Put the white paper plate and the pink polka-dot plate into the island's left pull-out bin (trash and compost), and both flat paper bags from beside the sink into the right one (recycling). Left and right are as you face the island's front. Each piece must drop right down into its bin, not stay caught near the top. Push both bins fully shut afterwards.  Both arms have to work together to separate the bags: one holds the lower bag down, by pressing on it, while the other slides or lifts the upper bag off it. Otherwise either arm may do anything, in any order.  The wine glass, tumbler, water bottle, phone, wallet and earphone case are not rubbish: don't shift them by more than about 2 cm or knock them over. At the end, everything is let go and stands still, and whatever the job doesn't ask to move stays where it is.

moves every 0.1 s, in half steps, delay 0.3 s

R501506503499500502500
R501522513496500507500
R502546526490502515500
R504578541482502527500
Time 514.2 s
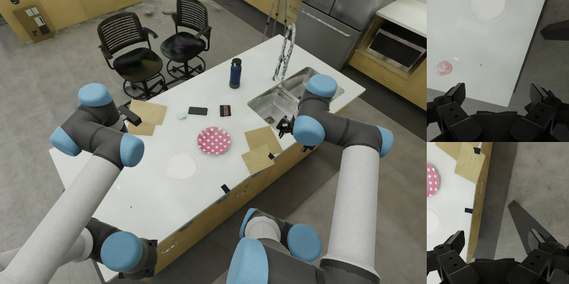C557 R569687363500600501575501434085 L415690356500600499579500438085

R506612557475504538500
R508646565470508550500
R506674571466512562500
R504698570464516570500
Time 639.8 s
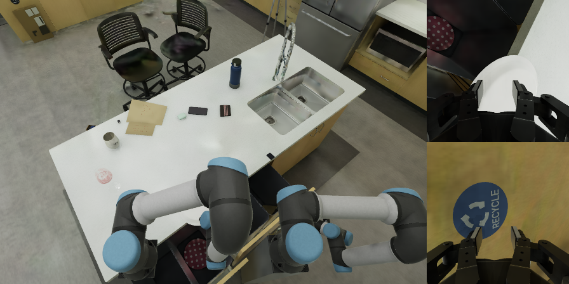C557 R626871346437556554535582455040 L483823327446580524425441529040

L493500500
L494500501
L497500501
hold
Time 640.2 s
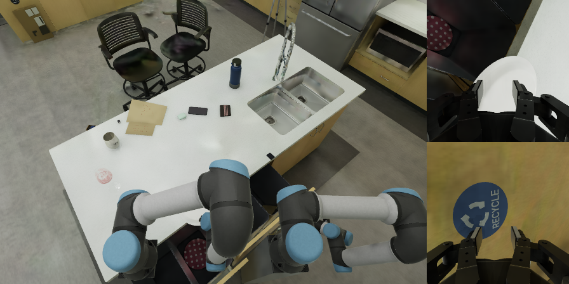C557 R626871346437556554535582455040 L482823326445580525426440529040

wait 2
L498504496502506504500
L494518484511518517500
L488534471521538533500
L483548460535562549500
L486556455550584562500
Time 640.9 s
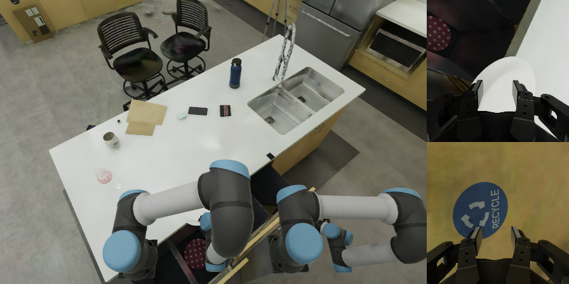C557 R626871346437556554535582455040 L481823326444579526427439529040

L493554457561602567500
L506548461569612567500
L519536467571614559500
L530526472563604549500
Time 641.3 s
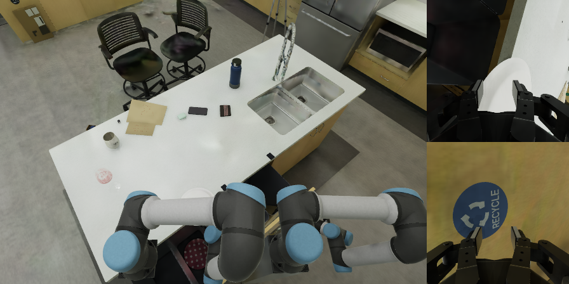C557 R626871346437556554535582455040 L479828322439564548447423535040

L532518478551584536500
L527512484533556522500
L519508489518534512500
L512504493508518506500
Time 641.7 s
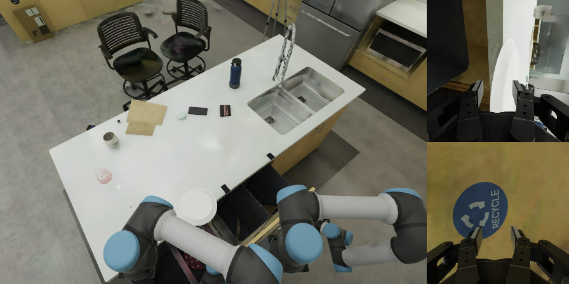C557 R626871346437556554535582455040 L480833318458530585484405526040

L508504496503508502500
L505502496
L505502496
L502502497
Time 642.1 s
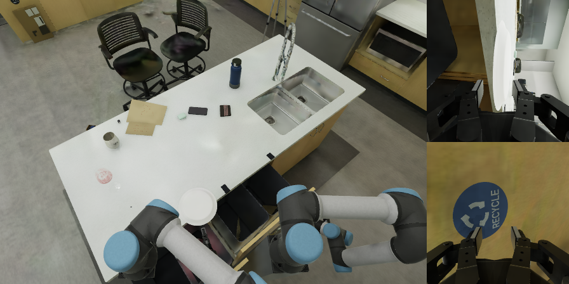C557 R626871346437556554535582455040 L482833317472518594495402517040

hold
hold
hold
hold
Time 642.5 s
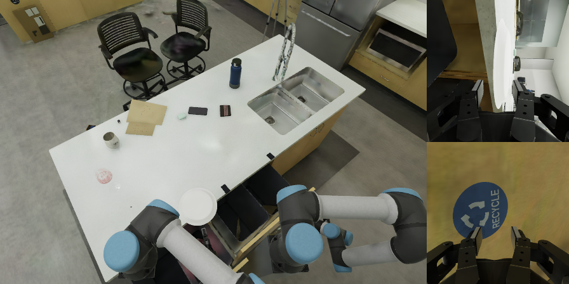C557 R626871346437556554535582455040 L482834317474517595496402517040

hold
L493504529
L480508581
L471510606
L473506595
L478504569
L485500541
L490498522
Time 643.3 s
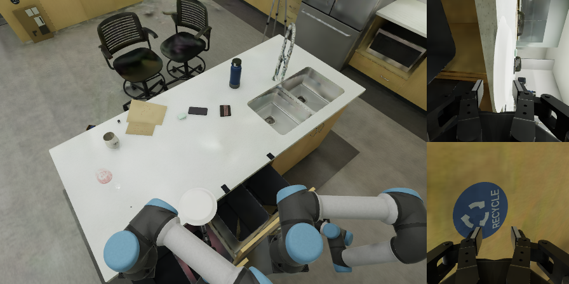C557 R626871346437556554535582455040 L481835323473518595495402517040

L494498513
L496498507
L497498505
hold
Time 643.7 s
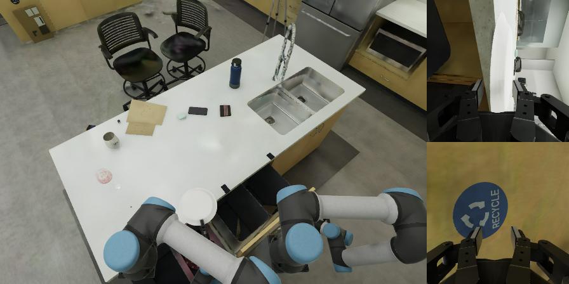C557 R626871346437556554535582455040 L479835329473518595495402517040

hold
hold
hold
L501500498500500500460
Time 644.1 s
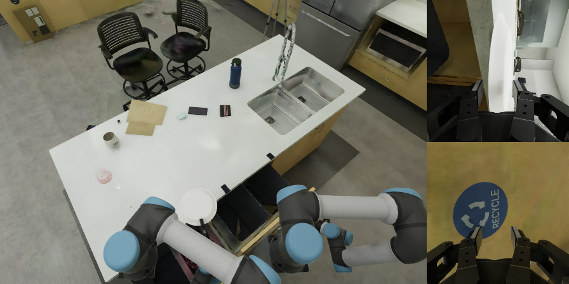C557 R626871346437556554535582455040 L479835330473518595496402517040

L501500498500500500460
L501500498500500500460
hold
L501500498500500500474
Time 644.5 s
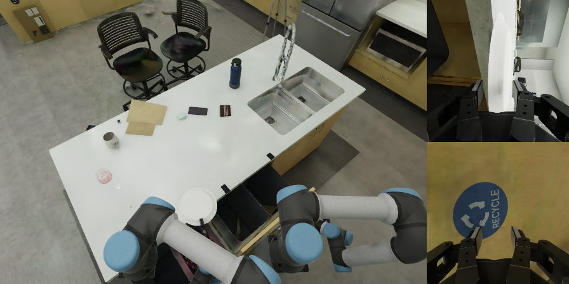C557 R626871346437556554535582455040 L479835330473518595496402517040

L501500498500500500483
L501500498500500500483
L501500498501500498483
hold
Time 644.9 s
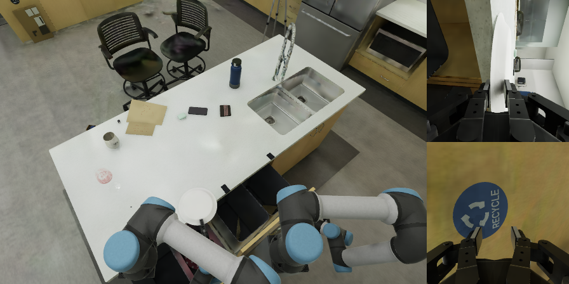C557 R626871346437556554535582455040 L479835330473517595496402517017

hold
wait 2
L501498498
L501494498
L503454492
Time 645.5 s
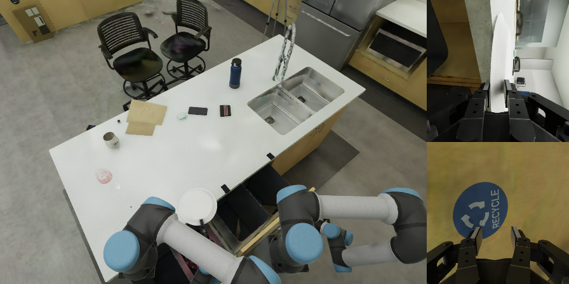C557 R626871346437556554535582455040 L479835330474517595496401516017

L504414486
L506376480
L507352476499500502484
L506340473499500502485
L507334471499500502488
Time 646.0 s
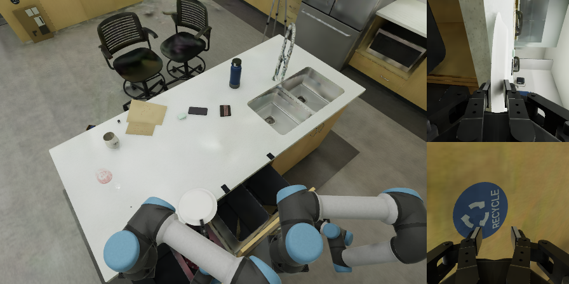C557 R626871346437556554535582455040 L479831329474517595495401516015

L507330471500500500489
L504330472500500500491
L502368479500500500491
L499408487500500500492
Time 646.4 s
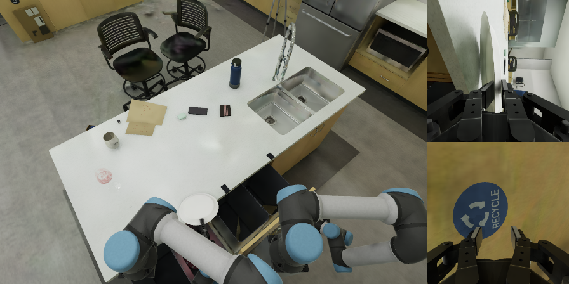C557 R626871346437556554535582455040 L480813326473517595496402517009

L499446494
L498472499
L497484501
L499492502
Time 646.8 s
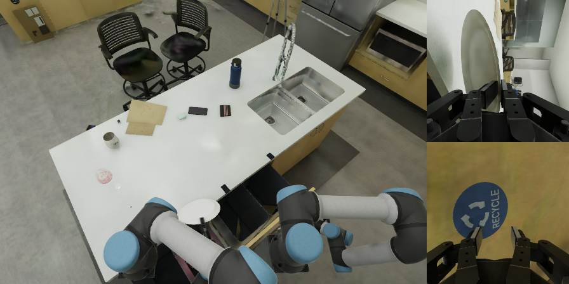C557 R626871346437556554535582455040 L481796323473517595495402517008

L499494502
hold
hold
hold
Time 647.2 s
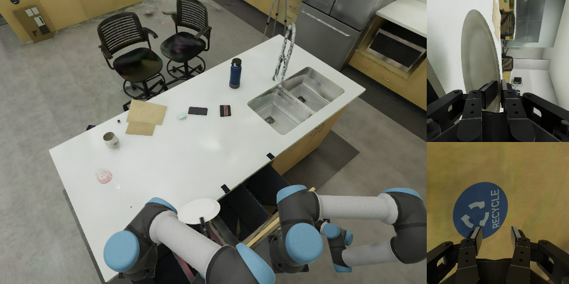C557 R626871346437556554535582455040 L481794322473517595495402517008

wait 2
L514492478495508482492
L543468428481520442492
L566448378463530406492
L569442363457530398492
L552454388463522418492
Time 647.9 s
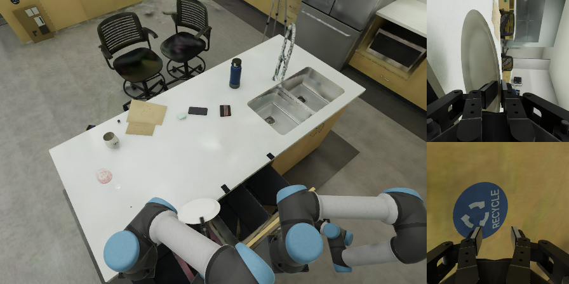C557 R626871346437556554535582455040 L481793322475518595494402517008

L532470423473514446492
L517484456484508470492
L507492478491504485492
L503496488496502492492
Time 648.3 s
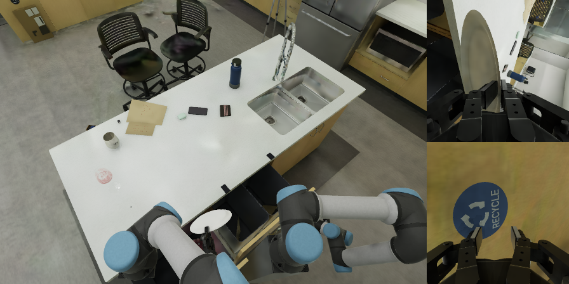C557 R626871346437556554535582455040 L489787308496537593462413533008

L502498494
hold
hold
hold
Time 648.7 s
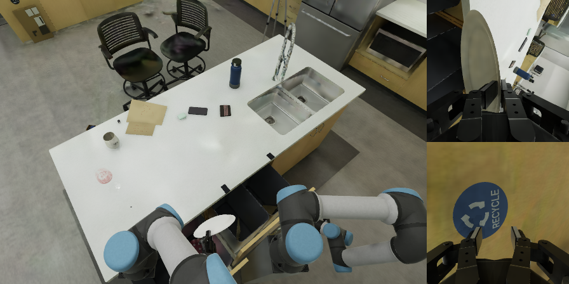C557 R626871346437556554535582455040 L491786304502542591455419538008

hold
L494510501498494499492
L484534499491480492492
L468568493481458482492
L453610484469432470492
L442648469460408459492
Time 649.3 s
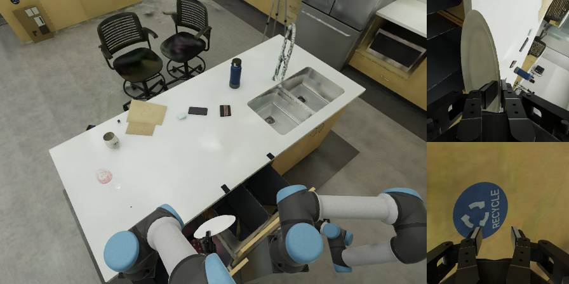C557 R626871346437556554535582455040 L490786304502543590454420539008

L438678452453388452492
L443696434449374447492
L454700421448366449492
L470692415451368451492
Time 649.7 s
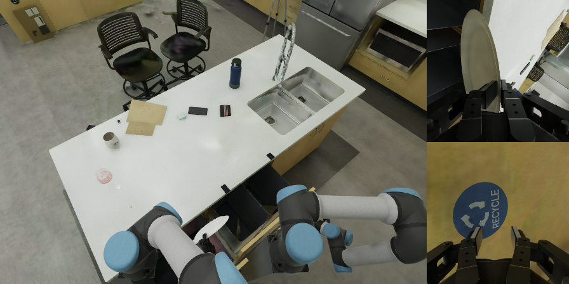C557 R626871346437556554535582455040 L485797302486553584437430534008

L483672417454378458492
L494642426463394466492
L501604443470420476492
L503568463481448485492
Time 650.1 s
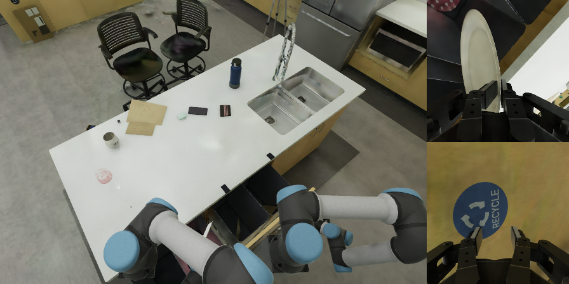C557 R626871346437556554535582455040 L479820294462574555413452506008

L502540479488470492492
L501522491495484497492
L499512497498492499492
L500508500
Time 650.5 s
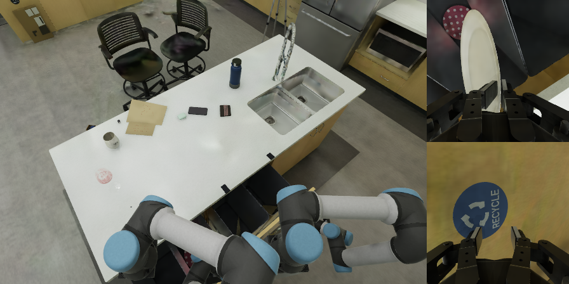C557 R626871346437556554535582455040 L479834286456585529410461479008

L499506502
L499504502
hold
hold
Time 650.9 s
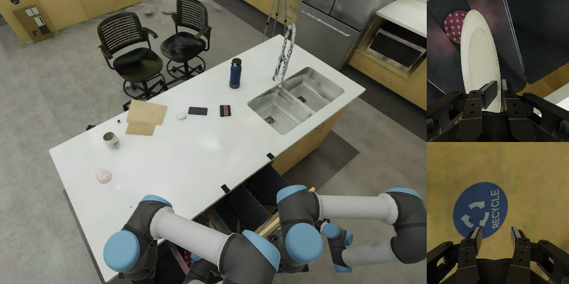C557 R626871346437556554535582455040 L479836285456586525411462475008

hold
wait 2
L500500500500502500532
L500500500500502500532
L500500500500502500532
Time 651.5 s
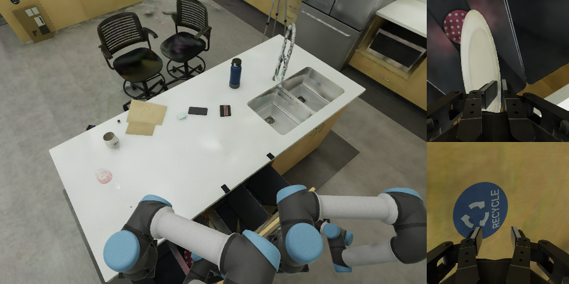C557 R626871346437556554535582455040 L479836285456586525411462475008

L500500500500500500532
L500500500500500500521
L500500500500500500507
hold
